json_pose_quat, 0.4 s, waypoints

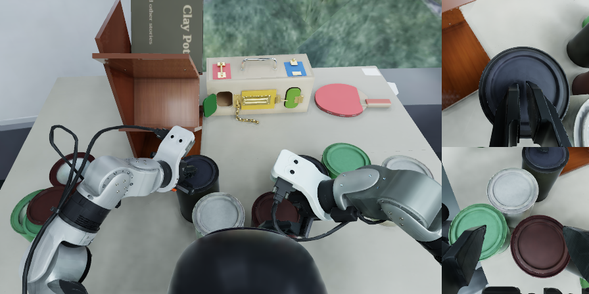R 270 -59 212, 27 66 -70, 92 -39 -1, 80. L 392 95 154, 60 -39 -70, -54 -84 1, 7. Camera 7 7 674, 65 4 -76, 3 -100 -3
{"right": {"position": [0.270, -0.059, 0.212], "rotation": [0.218, -0.771, -0.505, -0.320], "gripper": 0.080}, "left": {"position": [0.392, 0.095, 0.154], "rotation": [0.115, 0.886, -0.255, 0.370], "gripper": 0.007}}

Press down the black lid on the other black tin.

{"right": {"rotation": [0.218, -0.771, -0.506, -0.320], "gripper": 0.081}, "left": {"position": [0.384, 0.093, 0.139], "rotation": [0.112, 0.888, -0.261, 0.363]}}
